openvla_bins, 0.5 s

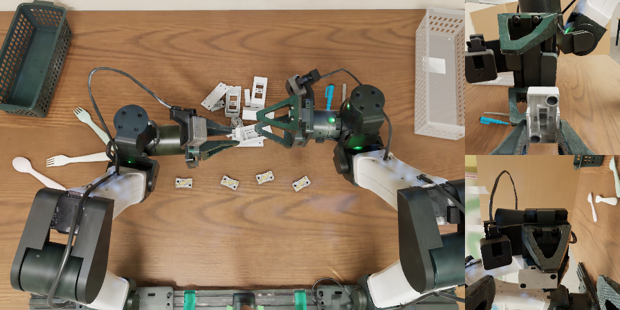R 55 -61 737, -100 -3 2, 1 24 97, 72. L 1 -33 736, 100 -6 3, 6 97 -24, 20. Camera 899, 1 -33 -94

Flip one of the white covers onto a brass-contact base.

111 139 121 127 122 116 200 128 128 128 128 128 128 38
